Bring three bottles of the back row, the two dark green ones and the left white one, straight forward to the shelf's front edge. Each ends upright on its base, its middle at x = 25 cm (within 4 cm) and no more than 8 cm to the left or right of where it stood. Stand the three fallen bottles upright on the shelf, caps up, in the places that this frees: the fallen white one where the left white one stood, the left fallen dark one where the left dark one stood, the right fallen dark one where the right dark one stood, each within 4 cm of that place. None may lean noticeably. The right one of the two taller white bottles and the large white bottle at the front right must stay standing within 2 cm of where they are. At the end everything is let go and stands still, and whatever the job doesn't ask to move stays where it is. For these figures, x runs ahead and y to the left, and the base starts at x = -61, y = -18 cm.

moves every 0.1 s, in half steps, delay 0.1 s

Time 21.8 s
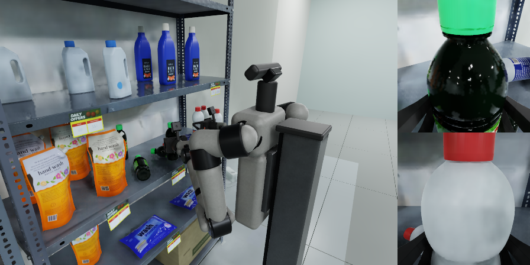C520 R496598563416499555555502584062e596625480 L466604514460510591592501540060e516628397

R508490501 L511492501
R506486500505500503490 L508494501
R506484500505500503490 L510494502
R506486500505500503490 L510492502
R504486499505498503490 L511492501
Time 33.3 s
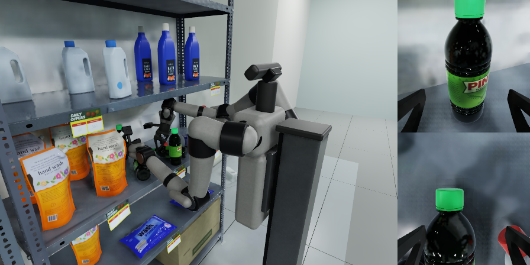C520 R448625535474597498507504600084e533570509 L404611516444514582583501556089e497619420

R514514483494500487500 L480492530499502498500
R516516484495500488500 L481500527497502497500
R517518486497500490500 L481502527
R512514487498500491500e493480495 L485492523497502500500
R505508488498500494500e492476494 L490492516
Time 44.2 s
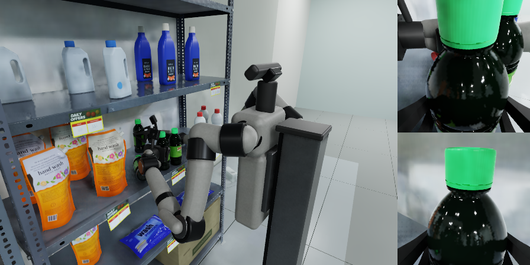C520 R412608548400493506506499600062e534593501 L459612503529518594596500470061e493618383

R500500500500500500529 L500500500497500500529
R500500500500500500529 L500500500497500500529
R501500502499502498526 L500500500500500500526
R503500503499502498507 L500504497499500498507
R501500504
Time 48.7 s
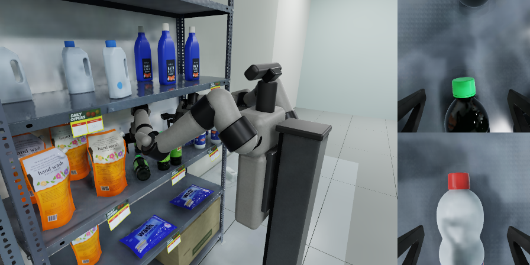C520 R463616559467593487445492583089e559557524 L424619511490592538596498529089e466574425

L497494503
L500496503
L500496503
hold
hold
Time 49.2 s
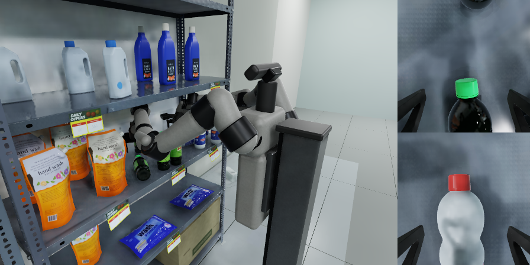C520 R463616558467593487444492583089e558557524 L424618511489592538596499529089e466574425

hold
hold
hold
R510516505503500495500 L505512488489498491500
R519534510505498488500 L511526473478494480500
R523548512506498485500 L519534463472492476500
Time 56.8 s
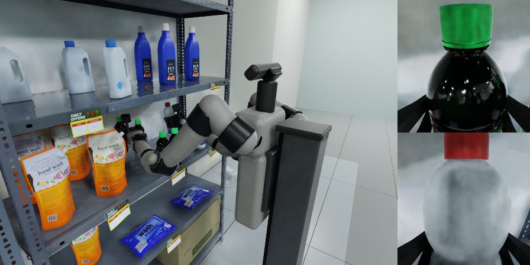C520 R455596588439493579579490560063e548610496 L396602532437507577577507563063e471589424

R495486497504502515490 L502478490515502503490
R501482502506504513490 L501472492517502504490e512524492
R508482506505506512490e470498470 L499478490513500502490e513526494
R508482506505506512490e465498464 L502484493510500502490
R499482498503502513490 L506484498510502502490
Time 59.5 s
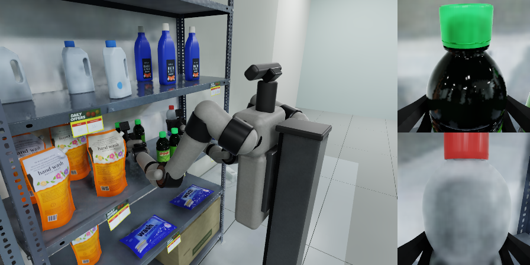C520 R457601590446483582584500555063e538611485 L396606528438497578578500562063e476600421

R497518497 L500516500e519516510
R492524491 L504520502
R495522494 L508520504
R499514496 L503514500
R500508497e492496491 L503508500
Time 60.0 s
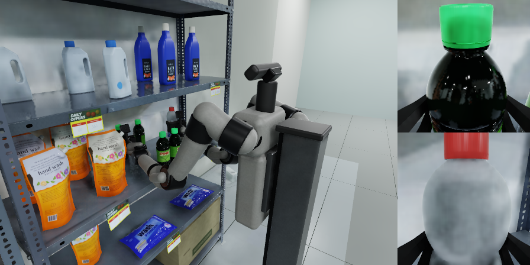C520 R457603590446483583584500555063e536610483 L396609528438497578578499562063e478602422

R502506499e492496491 L500506500
R499504496 L503506500
R499502496 L503506500
L502506499
L500506500
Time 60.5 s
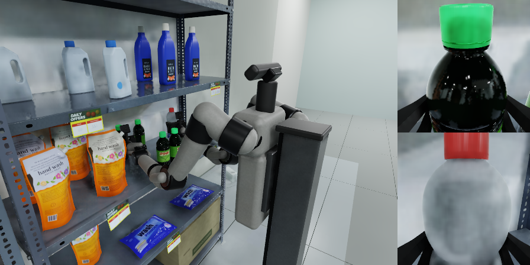C520 R457604590446483583584500555063e535610482 L396609528438497578578499562063e479602422

L500504500
L502506499
L502504499
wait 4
R498498501500500500528 L500500500500498500528
R498498501500500500528 L500500500500500500528
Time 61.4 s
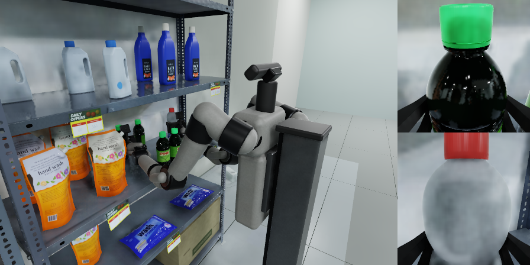C520 R457604590446483583584500555064e535610482 L396609528438497578578500562064e479602422

R497500500500500500524 L499502498499500498525
R500518500497500497506 L500502500499500498506
R502524499
R502522499
R503516500
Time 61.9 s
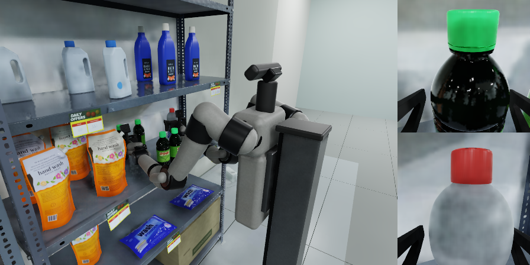C520 R457601590446481582584500555089e535609482 L397608528438497578579500562089e479602422

R503510500
hold
R508502491 L508500488501500502500
R513502481503502503500 L518500475503500503500
R521502469507502505500 L530506459504500505500
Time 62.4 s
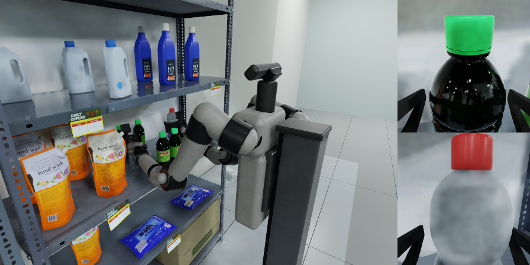C520 R457603589446481582584500555089e536611481 L398607527439495579579500561089e479603420

R525502461510502505500 L534516448503500503500
R524486451514498507500e514526452 L543516443504502505500e539554438
R520476444518492509500e516524450 L547510442505502506500e546554440
R513472447516490510500 L545516448505504506500
R509470445518488509500 L542512451504506507500
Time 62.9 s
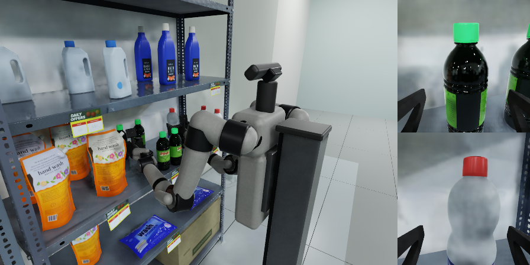C520 R462601577445469578582498557089e541618472 L408607515440488579579501561089e486614407

R509462440522486508500 L543502448503508510500
R510464444521488506500 L539496454505508509500e535524452
R514470446522486508500 L540502451505508509500e544526453
R516466439526482509500 L543504443506508510500
R514474452519486507500 L538502458505508509500
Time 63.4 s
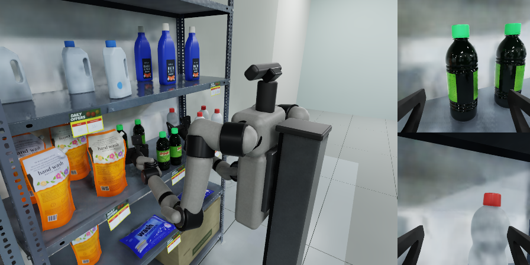C520 R464593563439452563575492566089e547623467 L418608503446480582583505556089e493620394

R518478453518488506500 L536506456502506509500
R523472447522486508500 L549502453503508510500
R524476451521486509500 L546500456505508509500
R526484457518488506500 L548512457502506506500e542508457
R529480454519486507500 L556506455505506506500e546506456
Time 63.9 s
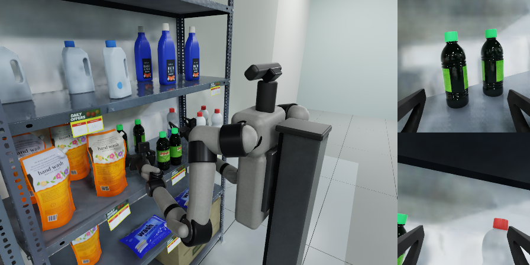C520 R469588551436439547568484572089e555626465 L428609493453474584586510551089e499621381

R532480454519486507500 L560506457506506508500
R535486457515488506500 L562512458504506507500
R539486456515490506500 L562506458504508507500
R541486455516490507500 L566504457505508506500
R548490454515488506500 L561508461505508506500
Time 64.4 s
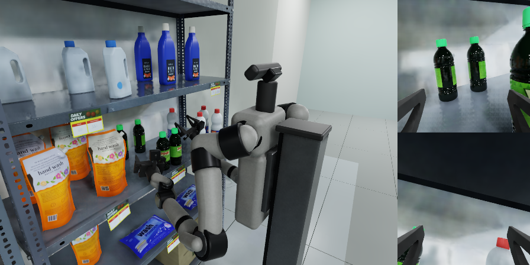C520 R478585540436429530562477575089e564629464 L443610482459468585588512547089e509622370

R553490455514488507500 L557506468505508506500
R552492459512490505500 L549504474504506505500
R541494468511492504500 L540500479504504505500
R535494473510494502500 L531500484504504505500
R530494480507496502500 L522498489501504504500
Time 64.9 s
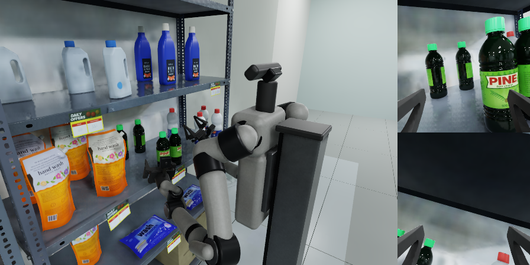C520 R489584530438424517556472578089e575630463 L454612476464463586589513543089e516620363

R525494484505496503500 L519496494501504504500
R520494486504496502500e525498508 L516494494
R518494490e522498508 L515496496e492490491
R518492490503498503500 L515496496503504503500e489490491
R518492493504498505500 L513494497
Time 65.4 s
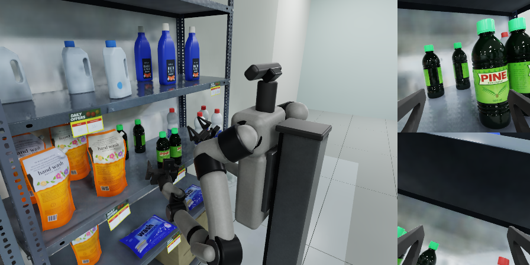C520 R493584527437423513554469578089e580631463 L457613474466463586590514541089e516619361

R516492491 L510494497
R515494493 L510496497
R512494495 L509496498
R509494498 L507496499
R504492499 L506494498
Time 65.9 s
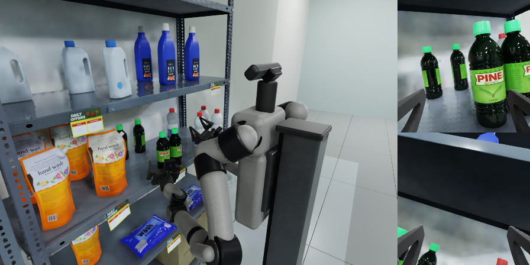C520 R496584525438422512554469578089e582631463 L459613474467462587590515541089e516619360

R504492499 L506494498
R504492499 L504496499
R504492499
R504494499
R503496500
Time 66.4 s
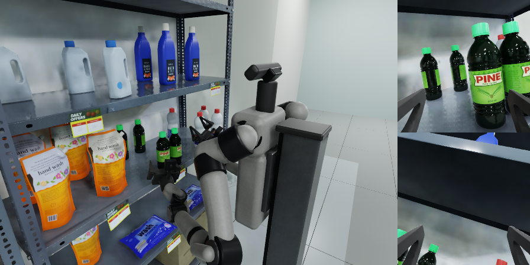C520 R496583525439422511554469578089e582631463 L459612474468461586590515540089e516619360

hold
hold
hold
hold
hold
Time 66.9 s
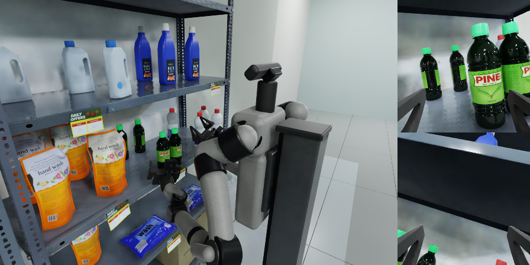C520 R496583525439422511554469578089e583631463 L459612474468461586590515540089e516619360

hold
hold
hold
hold
hold
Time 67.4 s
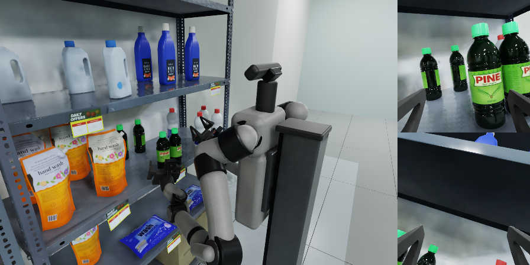C520 R496583525439422511554469578089e583631463 L459612474468461586590515540089e516619360

hold
hold
hold
hold
hold
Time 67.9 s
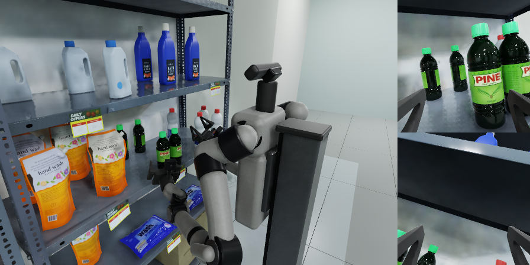C520 R496583525439422511554469578089e583631463 L459612474468461586590515540089e516619360

done
